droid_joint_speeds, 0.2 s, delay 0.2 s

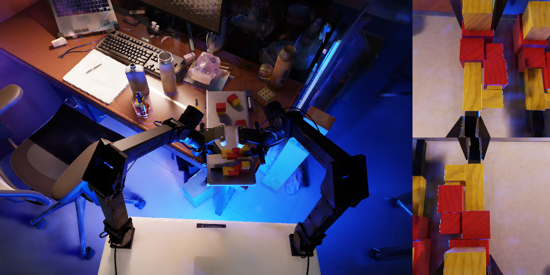R joints 18 98 74 -54 -32 -72, 303 -110 79, -4 56 -83, 100 6 0, 28. L joints -34 101 70 -28 33 43, 299 -8 79, 3 -69 -73, -100 -7 3, 10. Camera -137 27 897, 52 1 -86, 4 -100 1

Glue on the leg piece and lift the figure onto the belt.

[-0.02, 0.01, -0.08, 0.07, -0.02, 0.02, 0.82, 0.00, 0.05, -0.03, 0.04, 0.00, 0.04, 1.00]
